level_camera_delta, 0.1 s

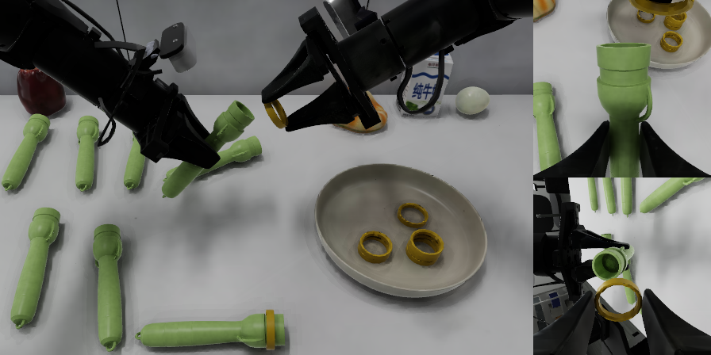R 23 255 386, -82 56 -5, 56 83 2, 38. L -66 318 385, 69 72 4, 17 -11 -98, 21. Camera 429, 1 68 73, 100 -1 0

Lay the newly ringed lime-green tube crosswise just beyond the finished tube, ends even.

R497496503498504506487 L501491502508517498484
